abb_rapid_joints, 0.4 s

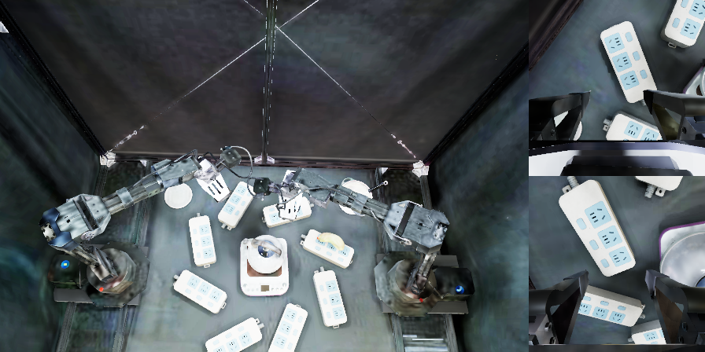R joints -29 15 -4 1 73 -20, 205 -71 150, 4 9 -100, -99 14 -2, 60. L joints 39 2 13 -1 60 -2, 252 146 166, 16 -23 -96, -77 -64 2, 60. Camera -225 13 1247, 44 -1 -90, 3 -100 2
T_ROB_R: MoveAbsJ [-28.8,14.8,-4.4,1.2,73.5,-20.2], vmax, fine, tool0;
T_ROB_R: g_MoveTo 60.0;
T_ROB_L: MoveAbsJ [38.6,1.6,12.7,-0.9,59.8,-2.1], vmax, fine, tool0;
T_ROB_L: g_MoveTo 59.9;

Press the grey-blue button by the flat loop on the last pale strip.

T_ROB_R: MoveAbsJ [-29.3,13.5,-3.3,1.3,73.4,-20.3], vmax, fine, tool0;
T_ROB_R: g_MoveTo 60.8;
T_ROB_L: g_MoveTo 60.8;
